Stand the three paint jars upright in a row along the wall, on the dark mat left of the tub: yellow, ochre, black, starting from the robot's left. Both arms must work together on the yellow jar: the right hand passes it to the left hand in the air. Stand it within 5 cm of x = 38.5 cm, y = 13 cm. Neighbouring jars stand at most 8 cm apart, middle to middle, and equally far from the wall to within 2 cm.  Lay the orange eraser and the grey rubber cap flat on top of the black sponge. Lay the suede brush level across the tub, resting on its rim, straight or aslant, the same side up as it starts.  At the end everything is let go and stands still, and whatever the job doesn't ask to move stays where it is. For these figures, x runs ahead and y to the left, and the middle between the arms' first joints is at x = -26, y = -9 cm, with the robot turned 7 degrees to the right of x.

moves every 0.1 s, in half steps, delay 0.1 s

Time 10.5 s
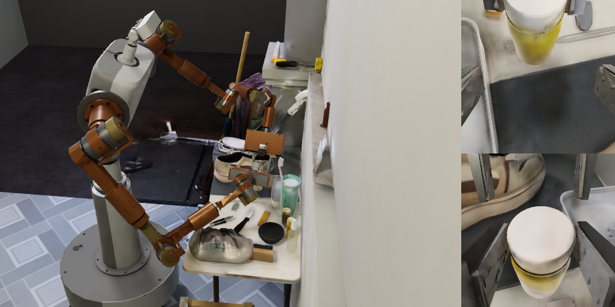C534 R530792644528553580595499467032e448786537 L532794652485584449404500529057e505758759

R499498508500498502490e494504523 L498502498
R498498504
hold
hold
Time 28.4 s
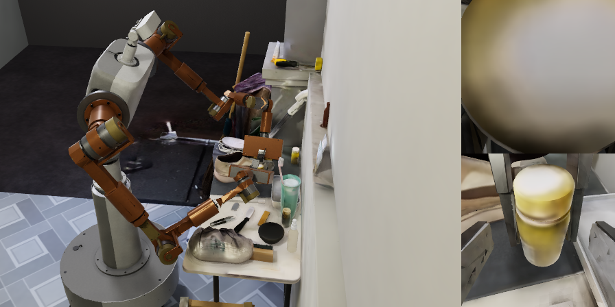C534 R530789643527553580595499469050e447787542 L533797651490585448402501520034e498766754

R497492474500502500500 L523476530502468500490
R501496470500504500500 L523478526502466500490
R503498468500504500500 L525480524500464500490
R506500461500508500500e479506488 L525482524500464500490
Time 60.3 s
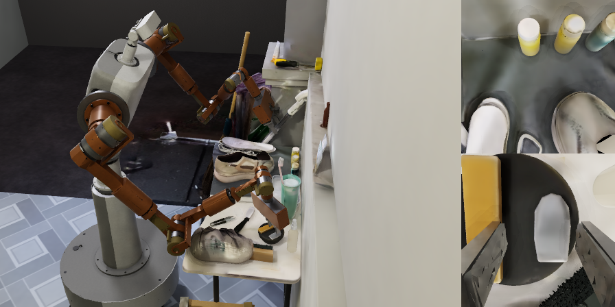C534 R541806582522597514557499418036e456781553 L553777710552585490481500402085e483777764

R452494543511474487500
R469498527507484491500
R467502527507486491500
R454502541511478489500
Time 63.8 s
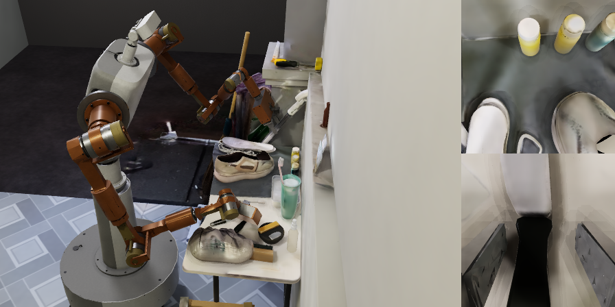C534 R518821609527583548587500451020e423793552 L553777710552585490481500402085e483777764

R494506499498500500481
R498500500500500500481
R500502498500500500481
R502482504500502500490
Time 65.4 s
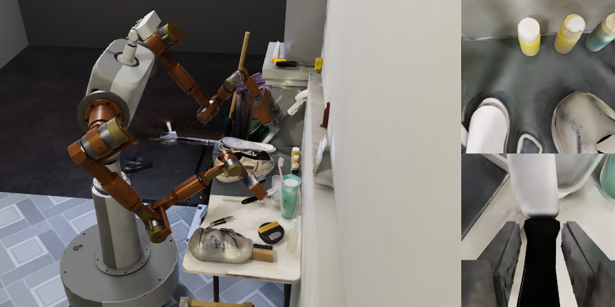C534 R535806628549584525545501411020e435786577 L553777710552585490481500402085e483777764

R538490534500532498490
R534488541500534500490e544472536
R536486541500534500490e553468529
R522490522498516498490
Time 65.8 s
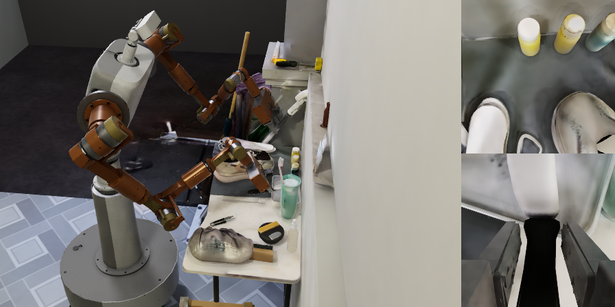C534 R544803637554584510516501401020e443781585 L553777710552585490481500402085e483777764

R518494518500514500490
R524494522500522500490e538476518
R522492522500520500490e541476512
R515492511500510500490
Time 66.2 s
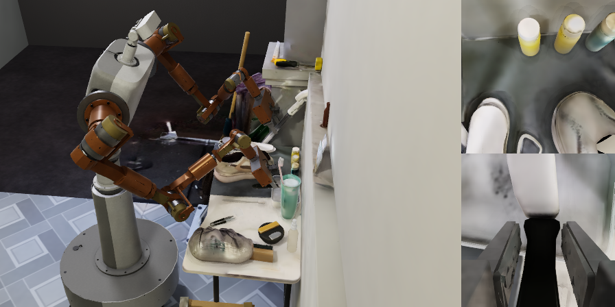C534 R548802642555583503504501400020e449776589 L553777710552585490481500402085e483777764

R511496509500508500490
R511496513500512500490
R507498511500510500490e522486504
R507496511500508500490e526488495
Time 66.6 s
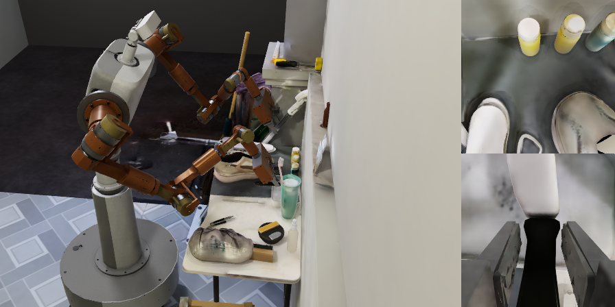C534 R550802643555584499497500400020e453773592 L553777710552585490481500402085e483777764

R511498505498506500490
R509498507500506500490
R507498507500506500490
R507496507500506500490
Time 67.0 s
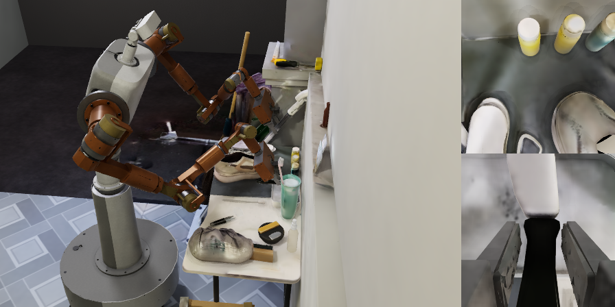C534 R552801645554584495491500400021e456771592 L553777710552585490481500402085e483777764

R507498505
Re511498493
Re509500491
hold
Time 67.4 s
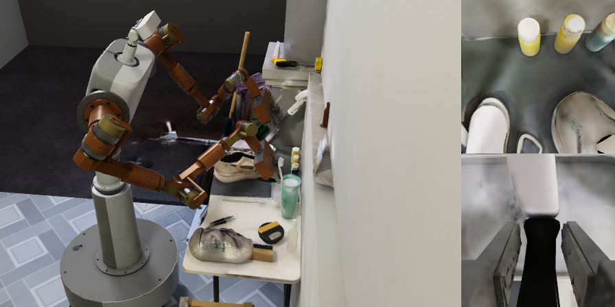C534 R553801646554584495490500401021e458770593 L553777710552585490481500402085e483777764

hold
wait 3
R506516501
R510528503500496500490
R508526501500494500490
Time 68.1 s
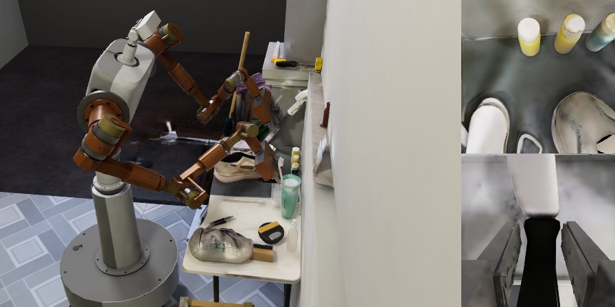C534 R554803646554584495491500400020e458770593 L553777710552585490481500402085e483777764

R508522499500494500490
R506518499
R504516500
R504512502500498500490
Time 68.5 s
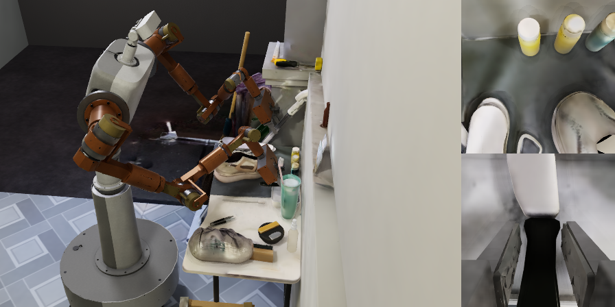C534 R556807646555583497494500400020e458770591 L553777710552585490481500402085e483777764

R504510502
R504510500500498500490
R502508500
R502508500500498500490
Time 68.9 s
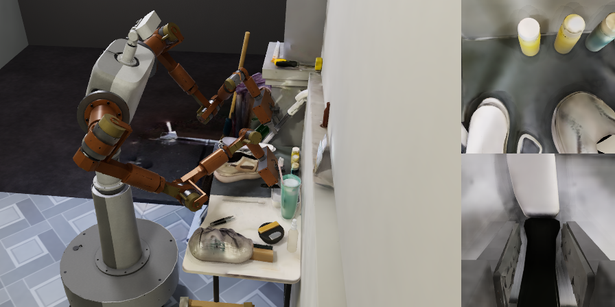C534 R557809646555583497495500400020e459771591 L553777710552585490481500402085e483777764

R502506502e509500489
Re507500491
hold
hold
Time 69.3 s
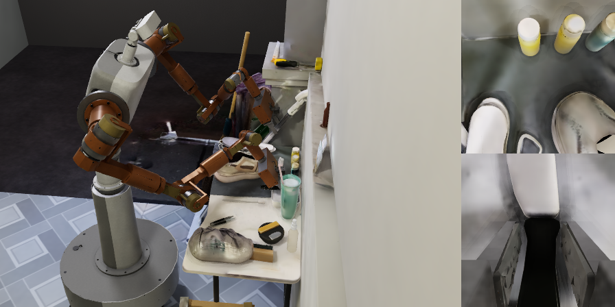C534 R556811647555584498496500400020e459771589 L553777710552585490481500402085e483777764

hold
R500502498500500500514
R500500500500500500510
hold
hold
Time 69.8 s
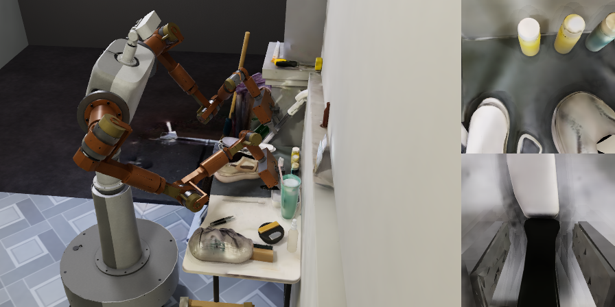C534 R556811647555584498496500400031e459771589 L553777710552585490481500402085e483777764

hold
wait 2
R494480501
R490458501500502500500
R474438503
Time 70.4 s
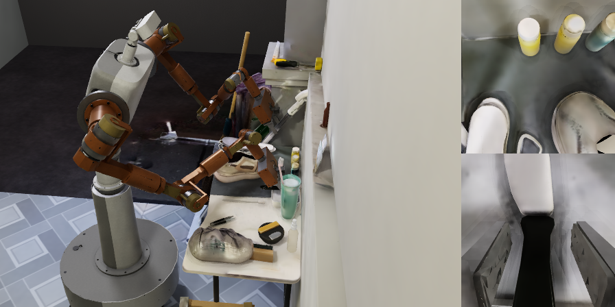C534 R555807646554584497495500400031e459771590 L553777710552585490481500402085e483777764

R456424504
R448420503500498498540
R446420501500496500540
R470456501500498500534
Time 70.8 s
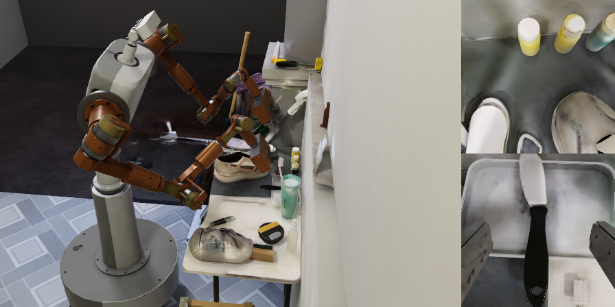C534 R545789647555584498496500400071e458770592 L553777710552585490481500402085e483777764

R494490501500500500514
hold
hold
hold
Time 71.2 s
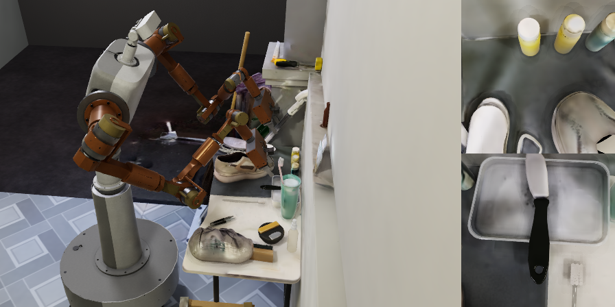C534 R544787647555583498497500400085e457770593 L553777710552585490481500402085e483777764

hold
hold
hold
hold
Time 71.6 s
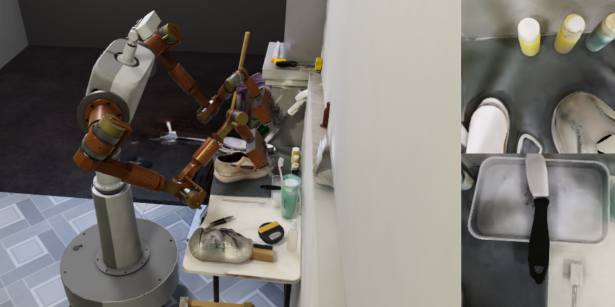C534 R544787647555583498497500400085e457770593 L553777710552585490481500402085e483777764

hold
hold
hold
hold
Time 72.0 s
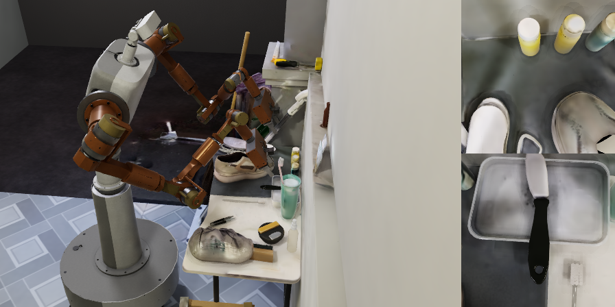C534 R544787647555583498497500400085e457770593 L553777710552585490481500402085e483777764

hold
hold
hold
hold
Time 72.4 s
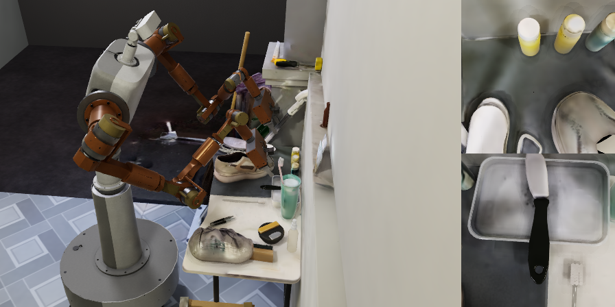C534 R544787647555583498497500400085e457770593 L553777710552585490481500402085e483777764

done
